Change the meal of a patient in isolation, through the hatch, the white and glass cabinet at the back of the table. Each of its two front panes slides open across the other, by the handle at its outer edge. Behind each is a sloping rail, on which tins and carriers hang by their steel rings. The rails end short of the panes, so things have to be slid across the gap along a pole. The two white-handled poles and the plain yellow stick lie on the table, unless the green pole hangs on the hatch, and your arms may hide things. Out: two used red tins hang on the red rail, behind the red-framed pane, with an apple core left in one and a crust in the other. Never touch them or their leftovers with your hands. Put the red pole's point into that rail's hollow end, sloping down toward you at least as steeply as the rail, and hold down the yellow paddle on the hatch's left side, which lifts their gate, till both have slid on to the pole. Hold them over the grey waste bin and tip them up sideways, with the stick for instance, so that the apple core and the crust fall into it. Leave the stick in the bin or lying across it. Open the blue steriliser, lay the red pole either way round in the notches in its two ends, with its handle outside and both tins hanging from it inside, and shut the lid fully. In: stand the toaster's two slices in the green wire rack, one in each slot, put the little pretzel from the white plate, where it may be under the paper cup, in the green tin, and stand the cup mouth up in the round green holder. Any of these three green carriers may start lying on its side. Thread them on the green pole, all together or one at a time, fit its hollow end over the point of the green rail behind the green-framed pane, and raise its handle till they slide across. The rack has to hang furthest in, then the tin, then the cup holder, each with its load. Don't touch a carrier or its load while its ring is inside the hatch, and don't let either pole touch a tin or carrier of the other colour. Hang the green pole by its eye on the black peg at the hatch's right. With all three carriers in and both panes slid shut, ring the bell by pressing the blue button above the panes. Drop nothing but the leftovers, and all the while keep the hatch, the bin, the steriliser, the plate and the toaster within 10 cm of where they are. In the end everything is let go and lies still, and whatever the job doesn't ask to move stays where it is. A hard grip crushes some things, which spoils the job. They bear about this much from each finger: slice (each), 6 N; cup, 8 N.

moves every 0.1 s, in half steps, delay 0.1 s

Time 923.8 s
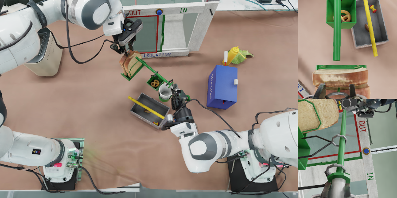C571 R529681330479505598517402508018e625590266 L478678370518597487436502423032e394594284

L510504488504500512490
L508504490504498512490
L502504496506496512490
L502504496506494512490
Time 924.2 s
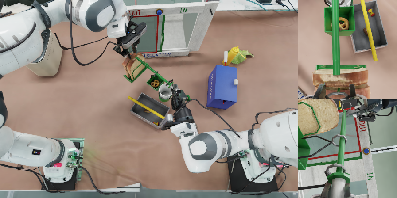C571 R529681330479505598517402508018e625590266 L481678367518597486434501425032e395594284

L502504498506494512490
L504504496506494512490
L504506496506494510490
L500506500506494510490
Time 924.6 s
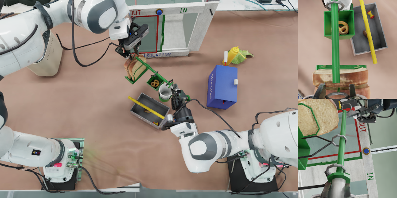C571 R529681330479505598517402508018e625590266 L483678365518597486434501425032e395594283

L496506504506494510490
L494506506506494510490
L494506508506494510490
L492506508506494510490
L492504508506494510490
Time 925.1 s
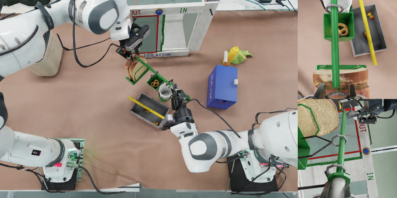C571 R529681330479505598517402508018e625590266 L484678365517597486433501425032e396594283

L494504506506494508490
L498502506504496506490
L498500506
L498500506
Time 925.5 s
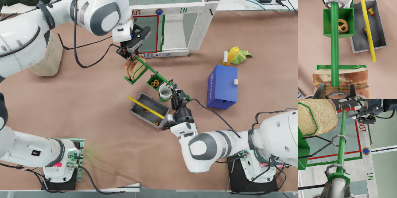C571 R529681330479505598517402508018e625590266 L483679365514598488435500424032e396594283

L498500506
L498500504
hold
hold
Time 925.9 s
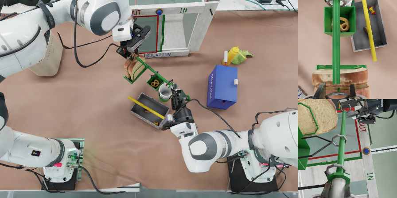C571 R529681330479505598517402508018e625590266 L483679366513598488436500423032e396594283

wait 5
L506502496
L512504492
L518506489
L520506487
L522506485
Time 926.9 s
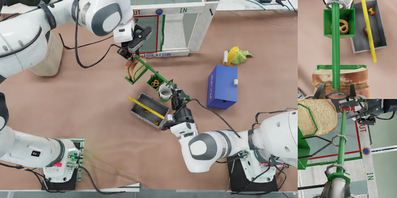C571 R529681330479505598517402508018e625590266 L484679364513598488435500424032e396594284

L522504485
L535506475
L543506469
L539506471
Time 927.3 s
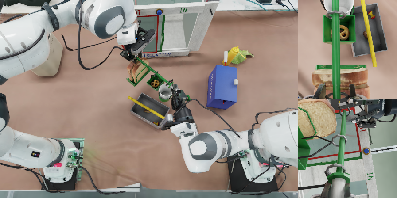C571 R529681330479505598517402508018e625590266 L488680362513598488435500424032e397594283

L537506473
L533506477
L529506481
L526506483
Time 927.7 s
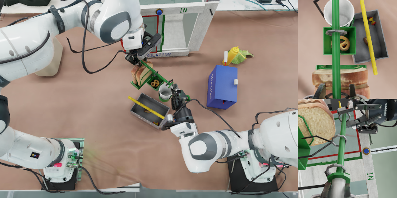C571 R529681330479505598517402508018e625590266 L493680357513598488435500424032e398595283

L520504487
L518504489
L518504489
L520506489
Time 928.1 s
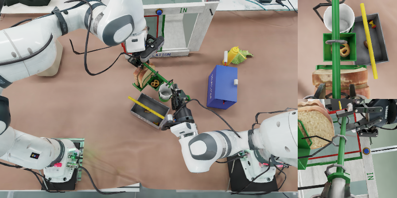C571 R529681330479505598517402508018e625590266 L495681355513598488435499424032e399595283

L520506487
L516504490
L512504494
L508502498
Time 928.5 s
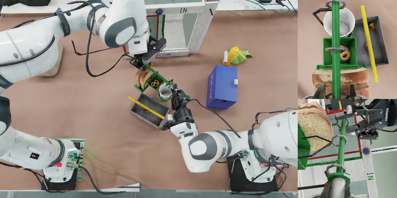C571 R529681330479505598517402508018e625590266 L497682354513598488435499424032e399595283

L506500498
L506500498
L506500498
L506500498
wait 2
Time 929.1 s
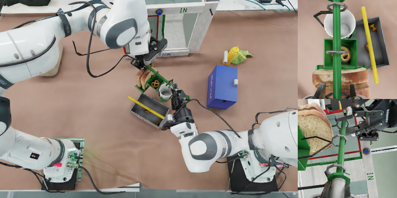C571 R529681330479505598517402508018e625590266 L498682353513598488435500424032e400595284

L498500504
L496500504
hold
hold
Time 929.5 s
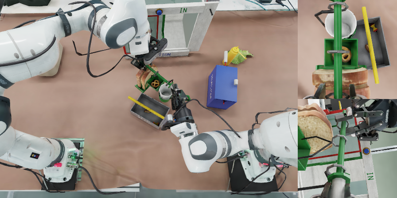C571 R529681330479505598517402508018e625590266 L498682354513598488436500423032e399595284

hold
hold
hold
hold
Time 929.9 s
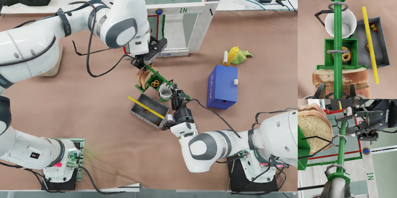C571 R529681330479505598517402508018e625590266 L498682354514598488436500423032e399595284

hold
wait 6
L500500500500500500523
L500500500500500500523
L500500500500500500523
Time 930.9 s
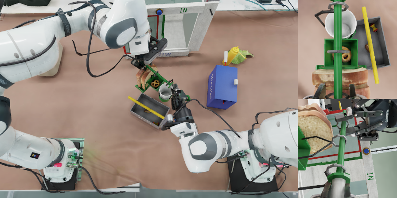C571 R529681330479505598517402508018e625590266 L498682354514598488436500424035e399595284

L500500500500500500516
hold
hold
hold
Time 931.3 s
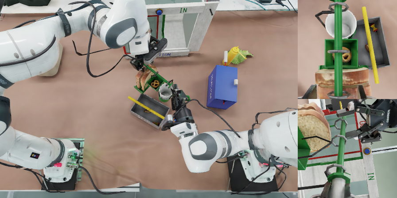C571 R529682330479505598517402509018e625590266 L498682354514598488436500424055e399595284

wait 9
L496484500
L494466502
L492438504
L486414504
L484410502
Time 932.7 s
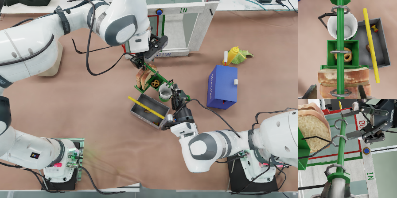C571 R529681330480505598517402508018e625590266 L499677354514598489435501424055e399595284

R506502508500508502490 L464420517500494502500
R511506518502516502490 L447434533498490502500
R515508524500522500490 L437448538498486502500
R515512528502524500490 L431458546498484502500
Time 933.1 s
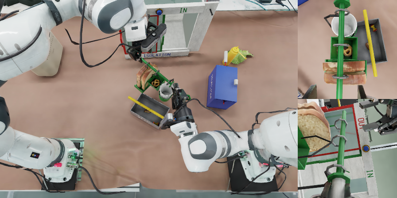C571 R531681331483505598519402508018e625590266 L495666358514598490437501422055e398595283

R513514528504526498490 L429462548498484500500
R511516528506526498490 L431466544498484500500
R509516528506526496490 L429464544496484500500
R509516528506526496490 L429462544496482500500
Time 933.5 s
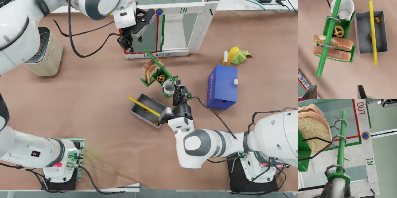C571 R534681335495506600521402507018e621591264 L485661368515599491444501417055e396594284

R507516528506526496490 L433462542496484500500
R509514528506528496490 L433462544496482498500
R509514530506528496490 L433464546496482498500
R509512530504526496490 L437466544496482498500
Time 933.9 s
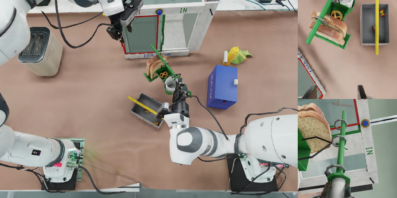C571 R536683338505505600521402504018e616593260 L476657376515599493451501413055e395594285

R511514534504530496490 L457474527496488498500
R515514536504534494490 L480484507496494498500
R517514540504536494490 L498492494
R517514542506538492490 L506498488
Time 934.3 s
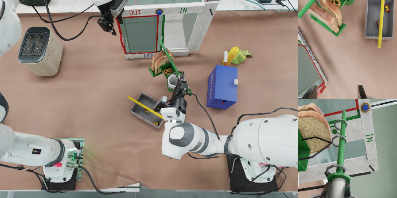C571 R540685343521506598523403501018e608597257 L467653383516599494457502410055e393594286

R515514544506538492490e413556460 L506498488
R515514544504538492490 L506498488
R513512542504538492490 L506498490
R511512542504538492490 L508496492
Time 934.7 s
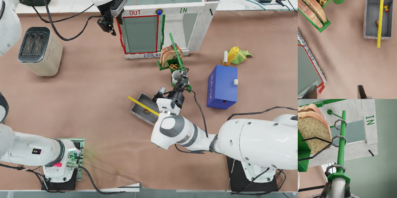C571 R544687349539505592523403496018e599602254 L467654382515599494457501410055e393594286

R509508548504534492490 L508496494
R506504556502532492490 L508498496
R500498562500522492490 L506500498
R496490566496514492490
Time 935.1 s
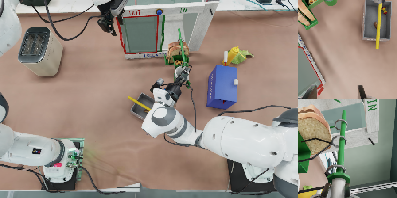C571 R547688356553504585522403491018e591608254 L468653381516598493457500410055e393594286

R492488564494508492490
R490488562492504494490e480518503
R486490558490500496490
R487492554492500494490
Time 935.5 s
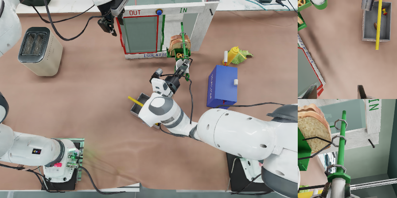C571 R547686364557505582520402492018e588610257 L468653381516598492457500410055e393595286

R487490552490500494490
R487490552490500494490
R485486552488498494490
R487482550488498494490
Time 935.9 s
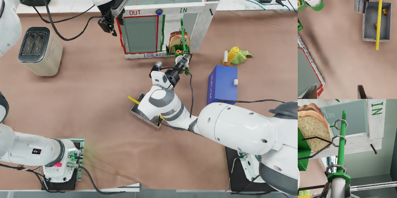C571 R547685370557508581520402496018e588610259 L468653381516598492457500410055e393595286

R487478542486498494490
R487476536484498496490
R489472530482498496490
R491472526480498497490
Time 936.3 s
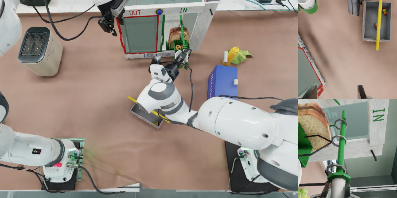C571 R546682375558510581518402500018e588610261 L468653381516598492457500410055e393595286

R496478518482498500490
R498480516480498499490
R498482512480498501490
R498484512480498501490
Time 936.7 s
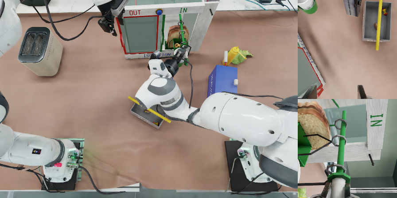C571 R545678377558513580516401505018e590608262 L468653381516598492457500410055e393595286

R498482514480498501490
R498482514480498499490
R498482516480498499490
R498486514484498500490
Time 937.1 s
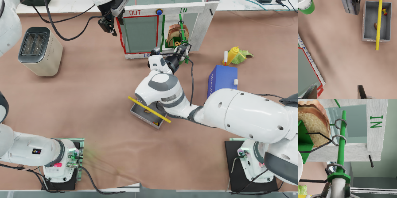C571 R545676378558518579516402510018e592606263 L468653381516598492457500410055e393595286

R498492512486498502490
R496496508488498502490
R496498508490496502490
R496498508492496500490
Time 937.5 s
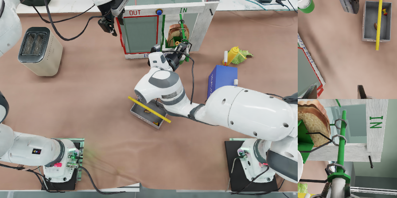C571 R545675379558520579516402513018e593606264 L468653381516598492457500410055e393595286

R496498508492496500490e504498494
R498498506492498500490
R498496502
R498496496
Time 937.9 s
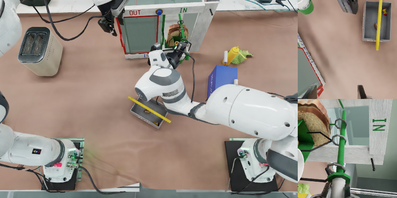C571 R545675380558523579516403516018e593605264 L468653381516598492457500410055e393595286

R496498494
R498500496
hold
hold
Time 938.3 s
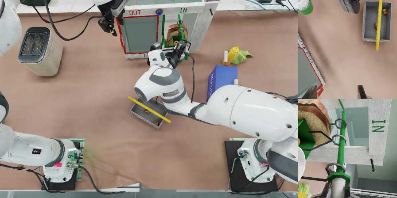C571 R544674380557524579516403517018e594605264 L468653381516598492457500410055e393595286

R504502502
hold
hold
hold
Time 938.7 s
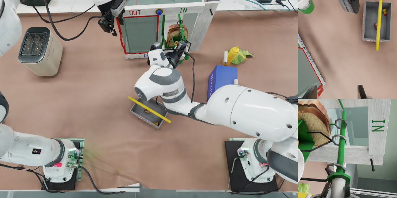C571 R545674380557524579516403517018e594605264 L468653381516598492457500410055e393595286

hold
hold
hold
hold
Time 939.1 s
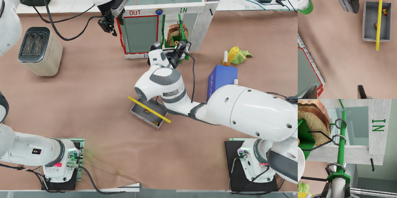C571 R545674380557524578516403517018e594605264 L468653381516598492457500410055e393595286

hold
hold
hold
hold
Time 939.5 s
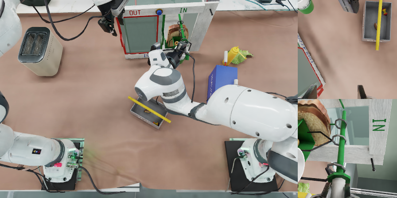C571 R545674380557524578516403517018e594605264 L468653381516598492457500410055e393595286

hold
hold
hold
hold
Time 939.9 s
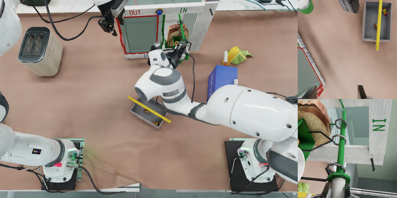C571 R545674380557524578516403517018e594605264 L468653381516598492457500410055e393595286

hold
hold
hold
hold
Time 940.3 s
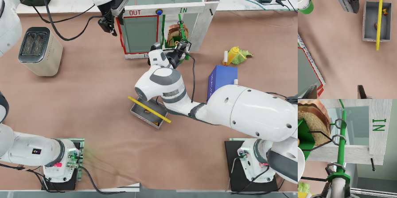C571 R545674380557524578516403517018e594605264 L468653381516598492457500410055e393595286

hold
hold
hold
hold
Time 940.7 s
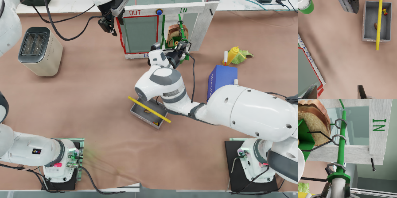C571 R545675380557523578516403517018e594605264 L468653381516598492457500410055e393595286

hold
hold
hold
hold
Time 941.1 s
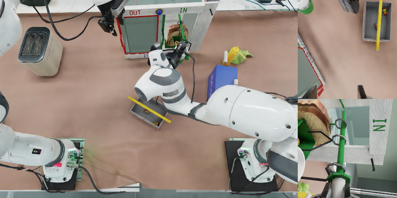C571 R545675380557523578516403517018e593605264 L468653381516598492457500410055e393595286

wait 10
R498500504
R498502510
R496504514
R496506518
R497506520
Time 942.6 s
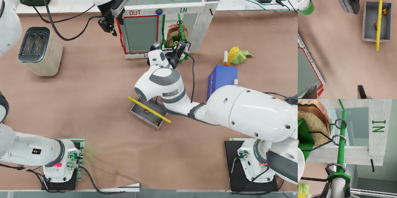C571 R544675380557523579516403517018e593606264 L468653381516598492457500410055e393595286

R499504520
R500504516
R500502512
R500502508
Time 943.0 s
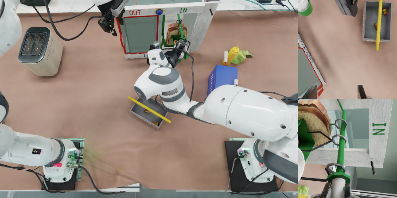C571 R544675382557523579516403516018e592606264 L468653381516598492457500410055e393595286

R502502508
R502504506
R502504506
R502504504
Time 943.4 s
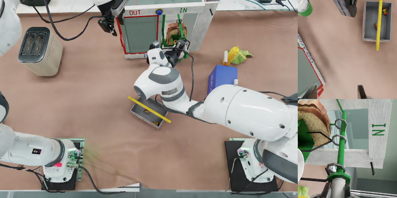C571 R544675382557523579516403516018e592607264 L468653381516598492457500410055e393595286

hold
hold
hold
hold
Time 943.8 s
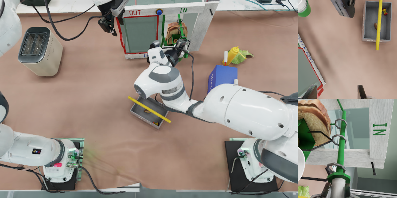C571 R544675383557523579517403516018e591607264 L468653381516598492457500410055e393595286

hold
hold
hold
hold
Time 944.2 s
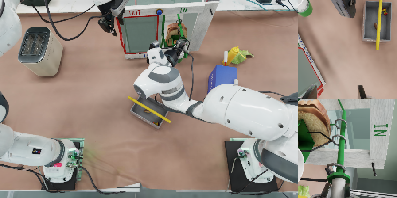C571 R544675383557523579516403517018e591607264 L468653381516598492457500410055e393595286

hold
hold
hold
hold
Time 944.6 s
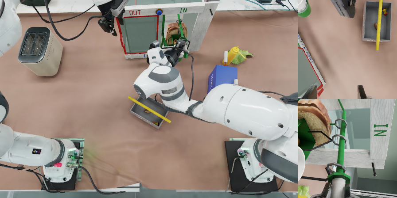C571 R544675383557523579516403517018e591607264 L468653381516598492457500410055e393595286

hold
hold
hold
hold
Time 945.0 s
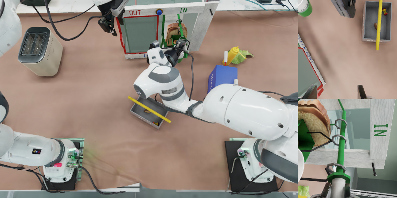C571 R544675383557523579516403517018e591607264 L468653381516598492457500410055e393595286

hold
hold
hold
hold
